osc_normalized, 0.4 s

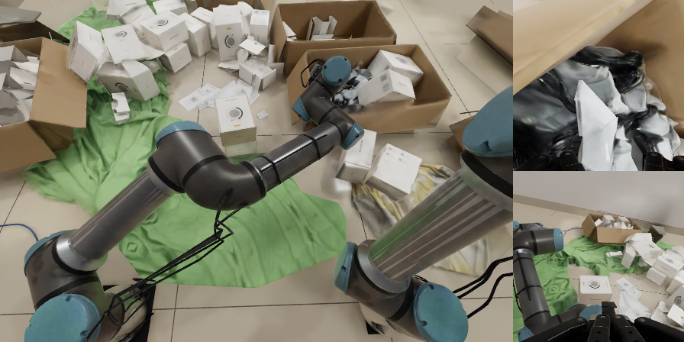R 572 -361 557, 6 83 -55, 98 5 17, 0. L 753 -337 117, 57 -33 -76, 54 -54 64, 56. Camera 69 1 751, 46 -2 -89, -3 -100 1

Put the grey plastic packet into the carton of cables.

[0.000, 0.000, 0.000, 0.000, 0.000, 0.000, 1.00, -0.125, 0.072, 0.239, 0.000, 0.000, 0.000, -0.29]
